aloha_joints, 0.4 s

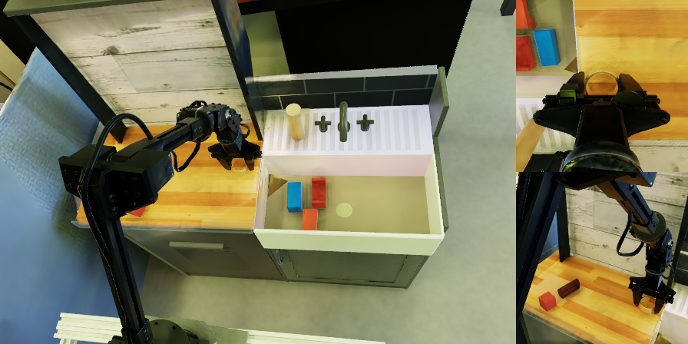R joints -4 34 8 3 47 -9, 363 -29 43, 0 0 -100, -5 100 0, 39. Camera 11 -251 700, 44 24 -87, 15 -97 -19
[-0.074, 0.589, 0.138, 0.047, 0.818, -0.155, 0.70]

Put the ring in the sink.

[-0.084, 0.579, 0.147, 0.051, 0.812, -0.161, 0.00]
